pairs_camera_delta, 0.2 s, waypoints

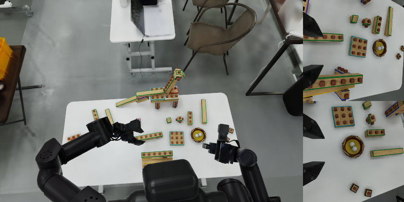R 331 257 1245, 0 11 99, 98 18 -2, 47. L -54 215 1308, 59 29 75, 14 88 -46, 57. Camera 1464, -1 -45 -89

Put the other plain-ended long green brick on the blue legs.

R: position x=+0 y=+0 z=+0 rotation rx=+0.1 ry=+0.0 rz=+0.0 grip=+1 | L: position x=-5 y=-6 z=+29 rotation rx=+0.0 ry=-2.3 rz=+0.0 grip=+1
